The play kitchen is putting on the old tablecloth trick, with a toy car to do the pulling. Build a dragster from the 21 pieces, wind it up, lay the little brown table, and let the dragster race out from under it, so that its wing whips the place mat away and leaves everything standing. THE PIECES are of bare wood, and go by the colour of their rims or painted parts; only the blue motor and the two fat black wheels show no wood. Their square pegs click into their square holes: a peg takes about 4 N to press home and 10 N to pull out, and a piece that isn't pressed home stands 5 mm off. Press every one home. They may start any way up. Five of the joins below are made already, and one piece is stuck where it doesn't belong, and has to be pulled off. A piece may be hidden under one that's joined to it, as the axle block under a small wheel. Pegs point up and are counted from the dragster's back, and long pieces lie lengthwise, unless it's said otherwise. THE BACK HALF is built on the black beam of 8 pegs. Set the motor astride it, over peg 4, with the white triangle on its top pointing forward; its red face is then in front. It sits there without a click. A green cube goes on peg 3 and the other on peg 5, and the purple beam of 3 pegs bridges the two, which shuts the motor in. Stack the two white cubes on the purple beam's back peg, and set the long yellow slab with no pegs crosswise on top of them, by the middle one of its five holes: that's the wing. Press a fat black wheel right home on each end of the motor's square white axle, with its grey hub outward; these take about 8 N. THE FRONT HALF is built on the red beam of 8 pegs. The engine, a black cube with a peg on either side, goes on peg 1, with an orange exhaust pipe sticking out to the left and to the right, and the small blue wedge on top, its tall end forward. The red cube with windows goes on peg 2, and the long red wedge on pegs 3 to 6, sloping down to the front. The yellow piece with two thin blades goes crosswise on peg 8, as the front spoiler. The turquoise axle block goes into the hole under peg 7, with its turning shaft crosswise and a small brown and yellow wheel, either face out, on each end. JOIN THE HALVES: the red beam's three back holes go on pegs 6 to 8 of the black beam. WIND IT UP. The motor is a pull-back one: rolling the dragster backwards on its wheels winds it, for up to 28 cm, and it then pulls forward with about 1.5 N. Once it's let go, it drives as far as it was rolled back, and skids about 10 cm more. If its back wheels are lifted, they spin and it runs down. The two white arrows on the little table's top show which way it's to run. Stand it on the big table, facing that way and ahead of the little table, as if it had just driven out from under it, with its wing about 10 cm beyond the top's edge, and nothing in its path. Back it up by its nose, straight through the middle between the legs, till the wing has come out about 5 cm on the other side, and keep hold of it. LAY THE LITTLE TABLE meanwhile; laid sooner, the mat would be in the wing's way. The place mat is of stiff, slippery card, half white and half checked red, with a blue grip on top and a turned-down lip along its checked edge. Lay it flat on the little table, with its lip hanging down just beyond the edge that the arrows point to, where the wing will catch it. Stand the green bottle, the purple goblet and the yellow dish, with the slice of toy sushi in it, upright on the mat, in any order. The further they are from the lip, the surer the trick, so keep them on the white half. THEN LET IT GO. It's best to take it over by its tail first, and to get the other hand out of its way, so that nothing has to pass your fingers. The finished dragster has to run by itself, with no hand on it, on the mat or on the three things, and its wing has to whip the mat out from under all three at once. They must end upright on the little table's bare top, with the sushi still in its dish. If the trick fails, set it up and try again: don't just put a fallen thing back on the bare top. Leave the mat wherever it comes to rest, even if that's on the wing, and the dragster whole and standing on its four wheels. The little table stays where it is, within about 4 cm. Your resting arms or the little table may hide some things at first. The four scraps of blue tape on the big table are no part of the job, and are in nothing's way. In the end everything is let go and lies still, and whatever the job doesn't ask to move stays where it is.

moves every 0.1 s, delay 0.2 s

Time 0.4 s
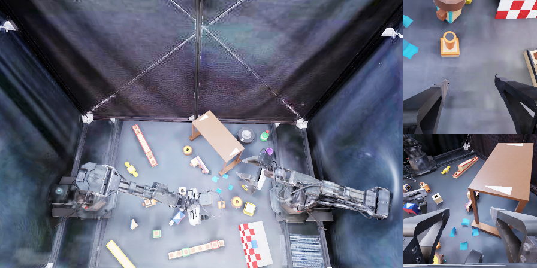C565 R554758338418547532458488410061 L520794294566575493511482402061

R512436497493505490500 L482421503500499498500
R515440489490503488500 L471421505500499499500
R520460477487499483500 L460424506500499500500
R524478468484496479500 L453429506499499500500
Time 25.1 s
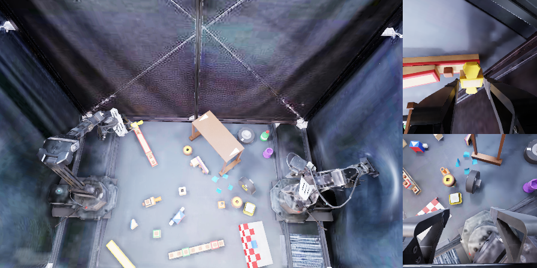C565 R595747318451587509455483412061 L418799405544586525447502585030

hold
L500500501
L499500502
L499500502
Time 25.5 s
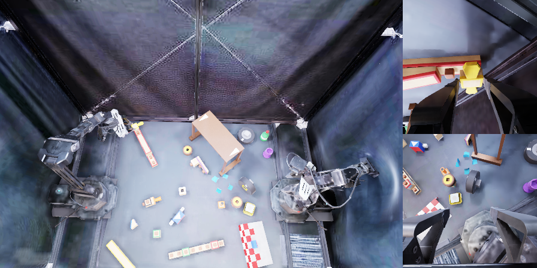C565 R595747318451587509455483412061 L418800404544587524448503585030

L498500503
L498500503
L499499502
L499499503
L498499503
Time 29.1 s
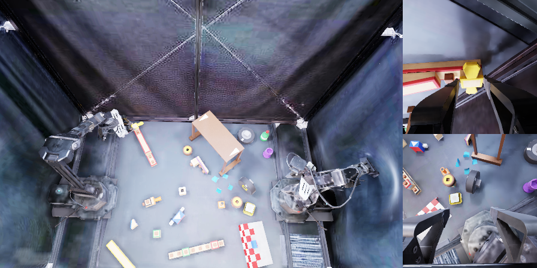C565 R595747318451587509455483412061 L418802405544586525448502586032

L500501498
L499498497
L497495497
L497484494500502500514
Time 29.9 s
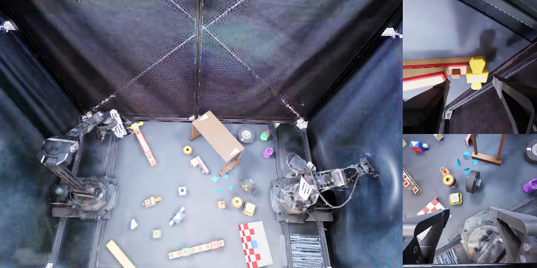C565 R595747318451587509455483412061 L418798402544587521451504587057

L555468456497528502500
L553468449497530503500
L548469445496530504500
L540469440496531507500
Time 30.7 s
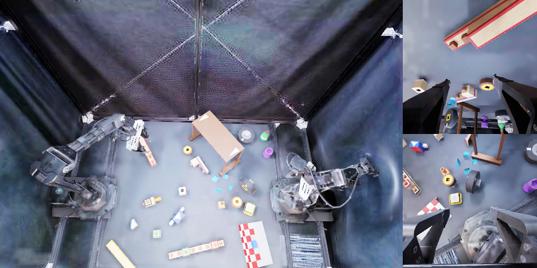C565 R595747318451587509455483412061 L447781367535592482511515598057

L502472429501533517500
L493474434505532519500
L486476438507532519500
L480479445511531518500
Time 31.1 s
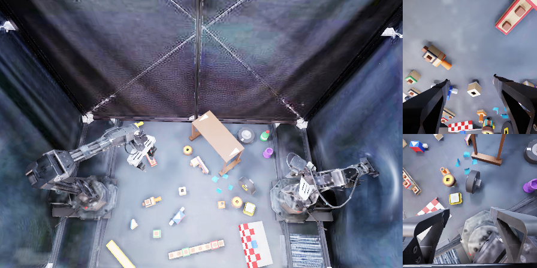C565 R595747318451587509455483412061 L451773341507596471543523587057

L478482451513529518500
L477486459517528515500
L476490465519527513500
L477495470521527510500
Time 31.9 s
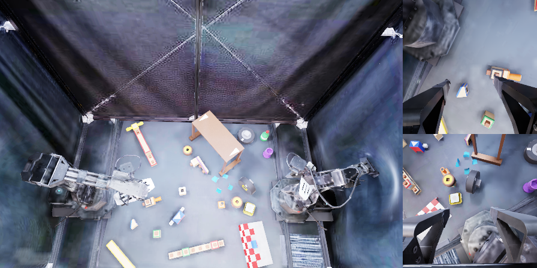C565 R595747318451587509455483412061 L439766308466592519584521551057

L489518484522531496500
L493523484521534494500
L495526483520536492500
L498529480518538491500
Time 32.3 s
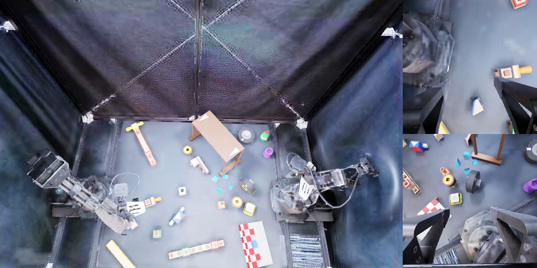C565 R595747318451587509455483412061 L433772298484582555598507518057

L499531477517540490500
L499533473516542490500
L498535470516544490500
L495535469515543492500
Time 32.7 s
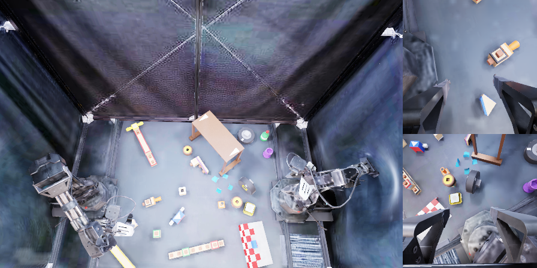C565 R595747318451587509455483412061 L432781289518571568597497478057

L494535468514542492500
L496527477511532494500
L499520486508523496500
L502510496505512498500
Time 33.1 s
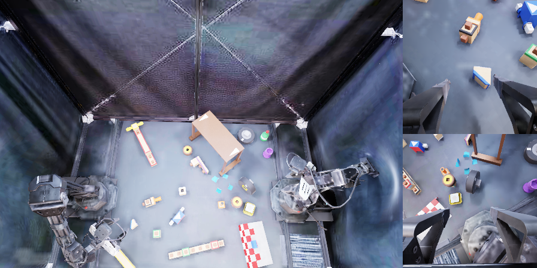C565 R595747318451587509455483412061 L427796275560556557571496430057

L503504500503506499500
L502500501502502499500
L501499501
L501499502
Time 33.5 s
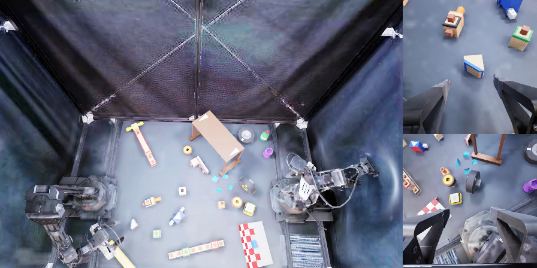C565 R595747318451587509455483412061 L427798274566553553565497424057

L501498502
hold
hold
hold
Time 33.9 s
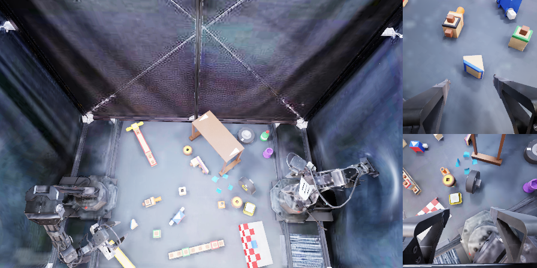C565 R595747318451587509455483412061 L427798274566553553564497423057

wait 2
L502502500
L504505500500501500500
L509509503
L514512506500501499500
L517513511
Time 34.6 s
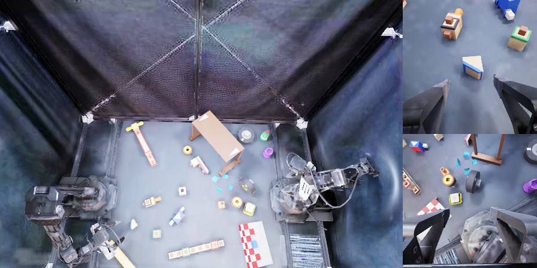C565 R595747318451587509455483412061 L428799274567552552563497422057

L518514514
L516512513
L513510511
L508506507
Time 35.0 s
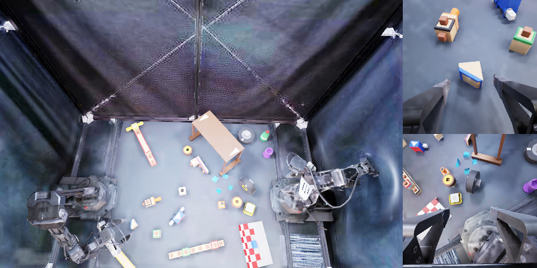C565 R595747318451587509455483412061 L433803277569551552562497421057

L504503505
L502502503
L501501502
L501501502
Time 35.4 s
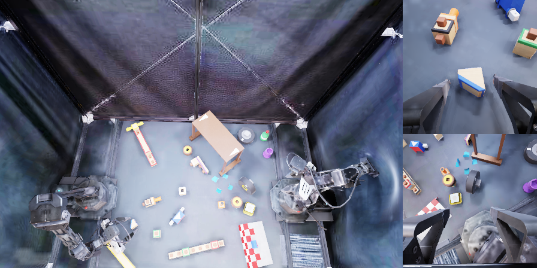C565 R595747318451587509455483412061 L436805279569551552561497421057

L500501503
L500501502499499501461
L500501501499500501461
L500500501499500500474
L500499500500500500488
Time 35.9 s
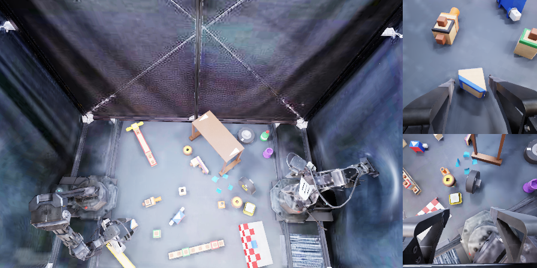C565 R595747318451587509455483412061 L436805279568552552562497422038

L500499500500500500488
L500500500500500500488
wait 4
L500495499
L500491499
L501482502501498502490
L501475506503496504490
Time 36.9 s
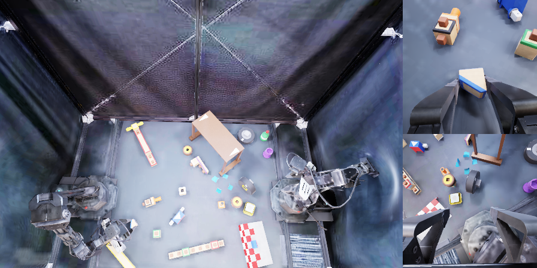C565 R595747318451587509455483412061 L436805280568552552562497422031

L502472515506489512490
L502473523508482520490
L501477526507478528490
L498479526504477533490
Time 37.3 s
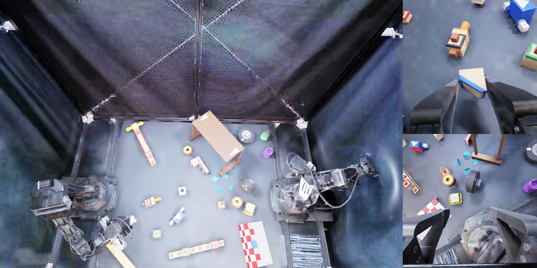C565 R595747318451587509455483412061 L436797284558554561567510427031

L495483520499480536490
L495485516494482538490
L497489509486485538490
L499492505481487538490
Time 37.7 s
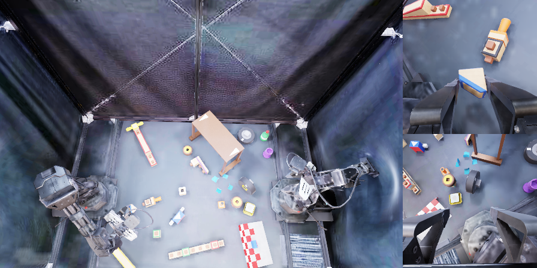C565 R595747318451587509455483412061 L436790296508566574569550448031

L504496501474491535490
L508499498469493532490
L516503498462496526490
L522505498458497520490
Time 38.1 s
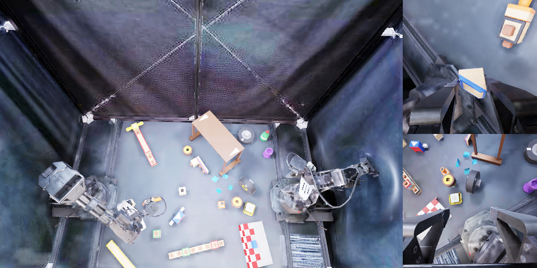C565 R595747318451587509455483412061 L435789299470577557549563440031

L529507500455498511490
L535508503454499504490
L536510506460499497490
L535511508467498493490
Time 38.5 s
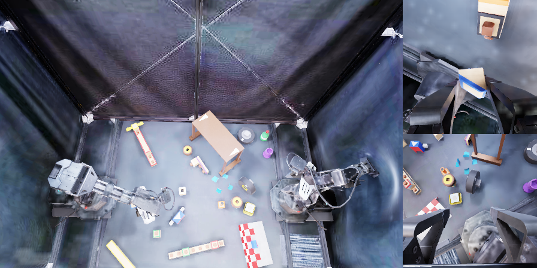C565 R595747318451587509455483412061 L441790300448584514535536413031

L526511505480498493490
L518511501490499494490
L511507498496500496490
L509504498
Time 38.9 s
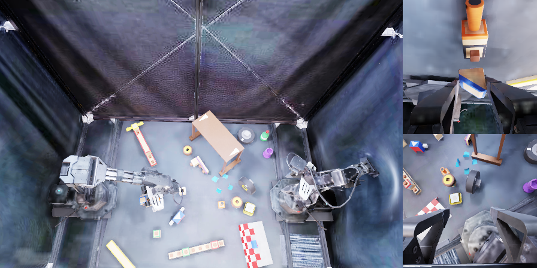C565 R595747318451587509455483412061 L449793304450585483536503407031

L506502499
L506501499
L506501499
L506500499
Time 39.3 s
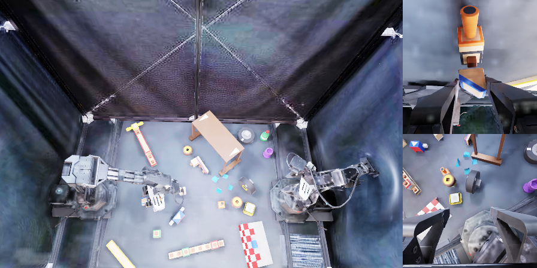C565 R595747318451587509455483412061 L450794304451585482536500407031

L505500499
L505500499
L503500500
L502500500
hold
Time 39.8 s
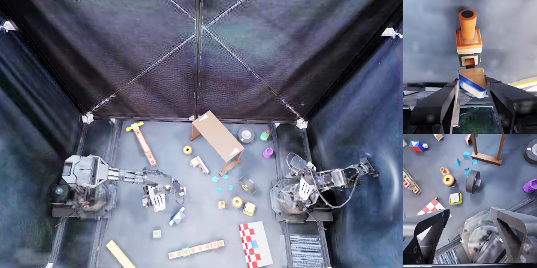C565 R595747318451587509455483412061 L451795304452586481536500407031

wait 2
L501503500501500502490
L502505501501499503490
L501504500
hold
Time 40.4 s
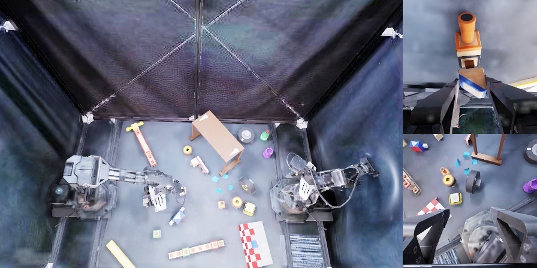C565 R595747318451587509455483412061 L452795304452586481536500407031

hold
hold
hold
L500501500
L500502500
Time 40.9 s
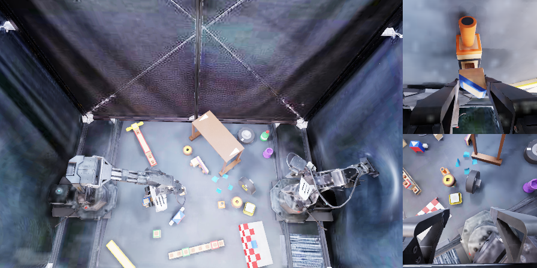C565 R595747318451587509455483412061 L452796304451585481537501407031

L500503500
L500504500
L500503500
L499502500
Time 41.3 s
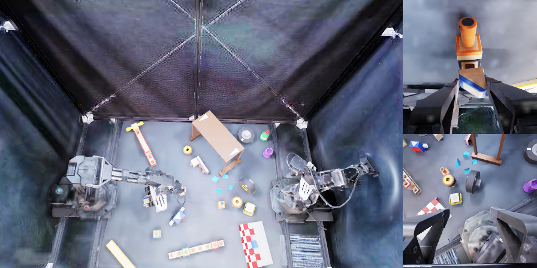C565 R595747318451587509455483412061 L452797304451585481537501407031

hold
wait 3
L499504500
L500507500
L499509501
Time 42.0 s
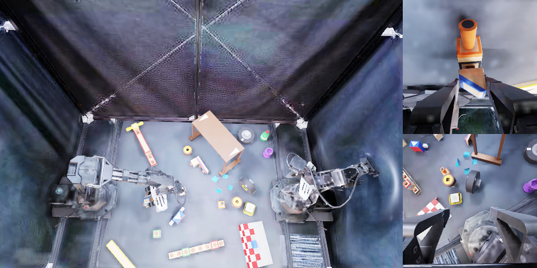C565 R595747318451587509455483412061 L452797304451585481537501407031

L499509501500500500490
L500510501
L501510501501500498490
L502511502
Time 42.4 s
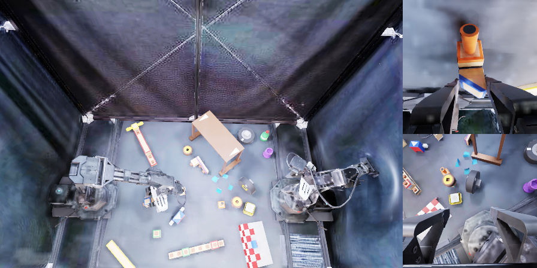C565 R595747318451587509455483412061 L452799304451585481537501407031

L500500500500500500490
L500500500
hold
hold
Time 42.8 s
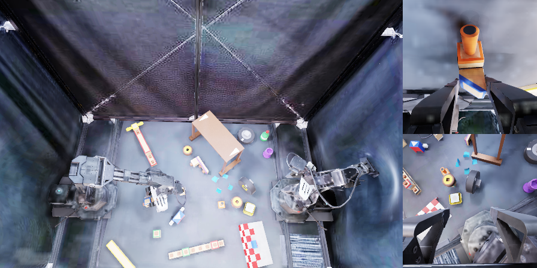C565 R595747318451587509455483412061 L452799304451585481537501407031

L501501500500500500528
L501501500500500500528
L501501500500500500520
hold
hold
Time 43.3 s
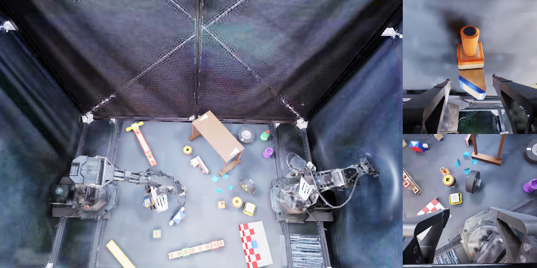C565 R595747318451587509455483412061 L452800304451585481537501407055

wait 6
L501498500
L501498500
L505490502
L508483503
L516478504500504498500
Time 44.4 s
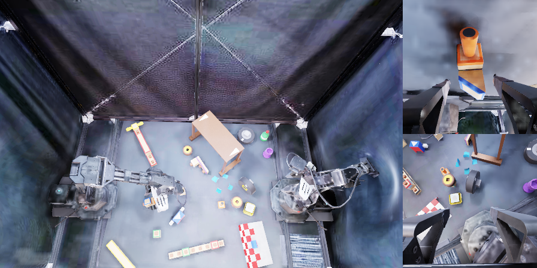C565 R595747318451587509455483412061 L453799304451585481537501407057

L521475504499507497500
L535482496498521492500
L546491488498533489500
L556499473498545486500
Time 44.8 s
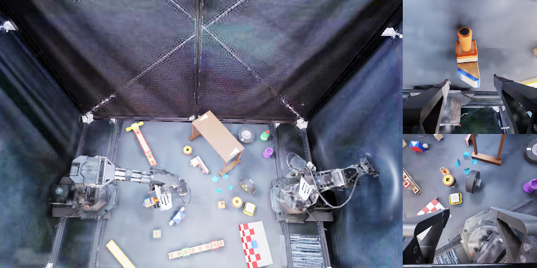C565 R595747318451587509455483412061 L459792305453587484531499405057

L560502464498551485500
L556503460499549486500
L551503459499546487500
L535504469500532491500
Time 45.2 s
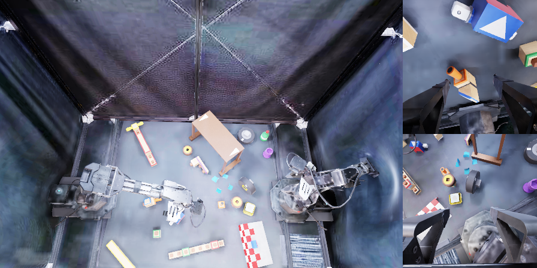C565 R595747318451587509455483412061 L476792296464593504478495403057

L522504479500520494500
L511502491500509496500
L506500498500504498500
L503498499
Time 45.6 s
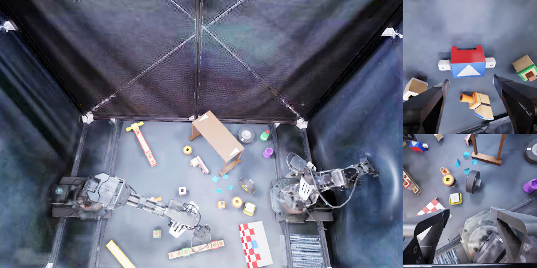C565 R595747318451587509455483412061 L486794285476596514443498418057

L502498499
L502497499
L501497499
L501498499
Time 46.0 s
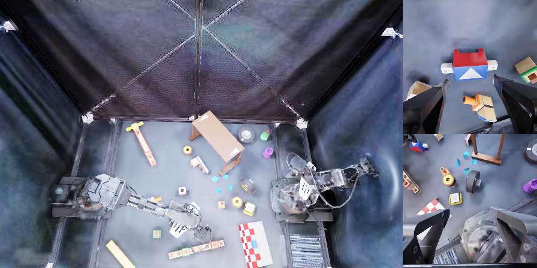C565 R595747318451587509455483412061 L487794285477596515442499419057

L500498499
L500498499
L500498499
L500498499
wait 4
L500502501
L500504502500499499500
L498512503
L495519504
L494520505
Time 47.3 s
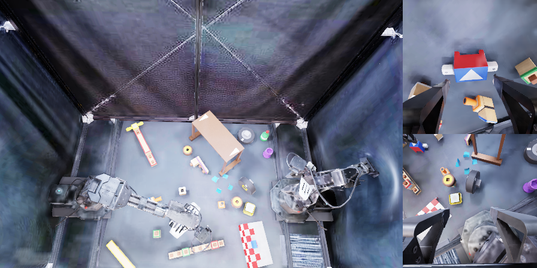C565 R595747318451587509455483412061 L487795285478596515441499419057

L493519505
L494514505
L496511504
L496508504
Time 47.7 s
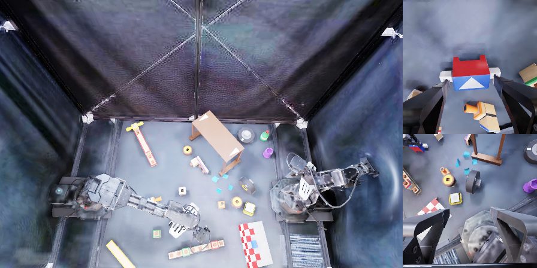C565 R595747318451587509455483412061 L486799285480597515441500419057

L496507504
L496507504
L496507504
L497506503501499501480
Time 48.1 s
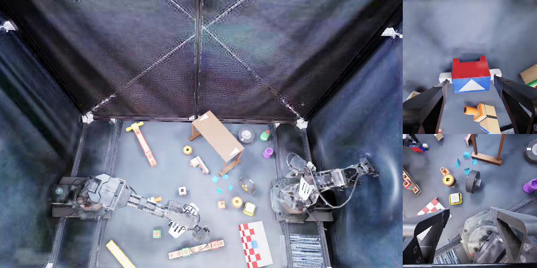C565 R595747318451587509455483412061 L486800285480597515441500419057

L498505503500499501480
L499503502500499501488
L499502502500499500489
L499502502500499500489
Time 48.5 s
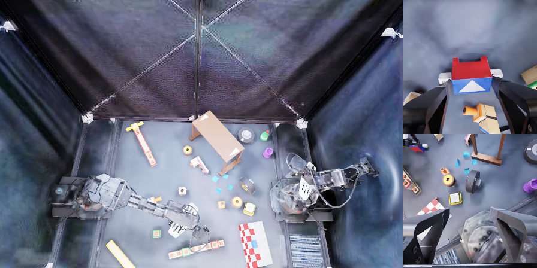C565 R595747318451587509455483412061 L486801286479597515441500419050

L499502502
L499502502
L499502502
L499502502
L499502502
L499502502
L499502502
L499502502
L499502502
L499498502
L499493501
L503479498500497500490
L507467494500495499490
L519455483499488497490
L527449474498482495490
L529454468498479496490
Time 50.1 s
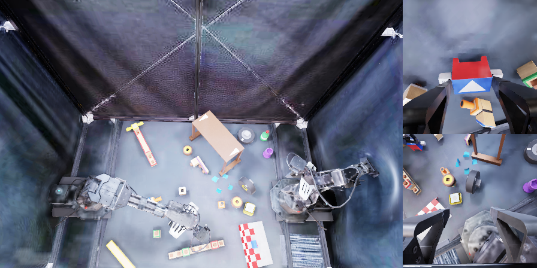C565 R595747318451587509455483412061 L487795285477596515446500416050

L528461465498478498490
L525471462498478499490
L524477461498478499490
L522492459499476499490
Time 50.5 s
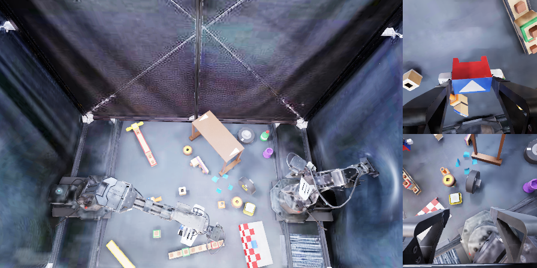C565 R595747318451587509455483412061 L497781276477597507472501404050

L520502456499473500490
L516519456498473501490
L511528458498475501490
L506529470498484500490
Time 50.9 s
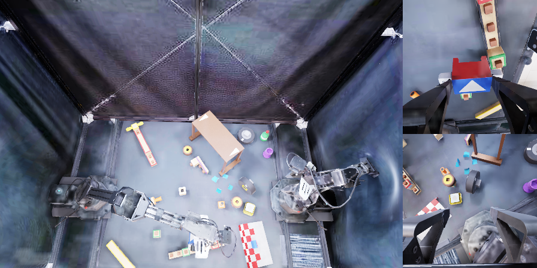C565 R595747318451587509455483412061 L505782263475597499507501400050

L502524481498492499490
L499516490
L497510494
L497502495
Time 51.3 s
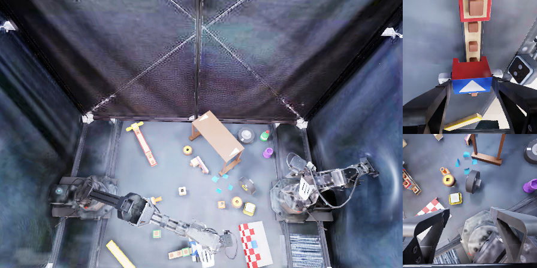C565 R595747318451587509455483412061 L507793255474596493526500403050

L498494495
L499492496
L499492495
L499492495
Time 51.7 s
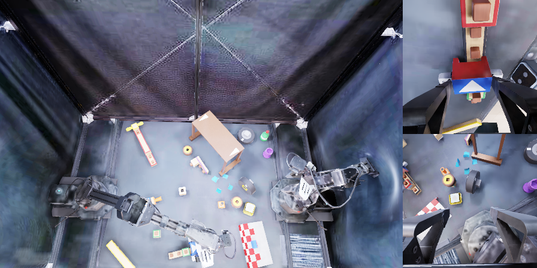C565 R595747318451587509455483412061 L507797255474596493527500404050

L500491495
L500491495
L500491495
L500492495
L500493497
L502493501
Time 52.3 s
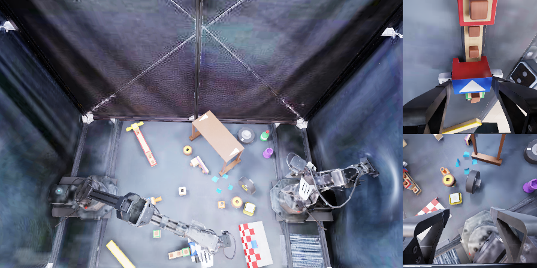C565 R595747318451587509455483412061 L506796253474596493526500403050

L502495502
L501498503
L502499503
L501499502
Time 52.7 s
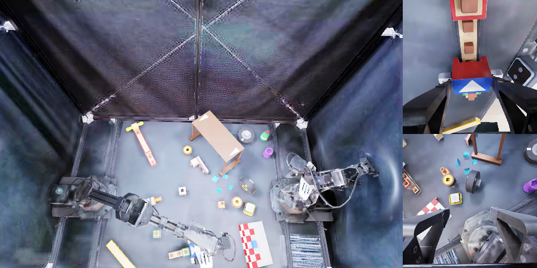C565 R595747318451587509455483412061 L506795253475597492526499403050

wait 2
L500503501501500501490
L499507501
L499508501501500502490
L499508501
L500507501
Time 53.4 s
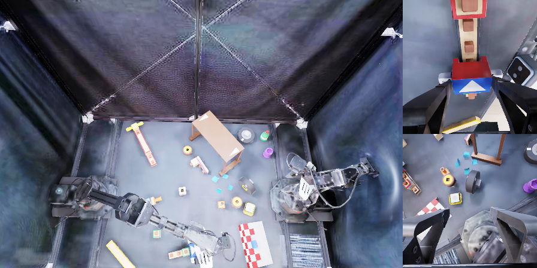C565 R595747318451587509455483412061 L506794253475597492526499403050

L500508500
L500509500
L500510500
L500508500
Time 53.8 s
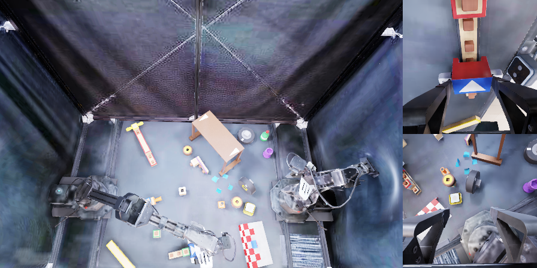C565 R595747318451587509455483412061 L506794253475596493526499403050

L500506500
L500506500
L500505500
L499505500
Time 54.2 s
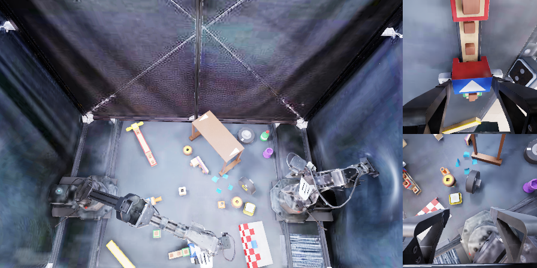C565 R595747318451587509455483412061 L506796253474596493526500403050

L498505501
L498504501
L498504501
L498504501
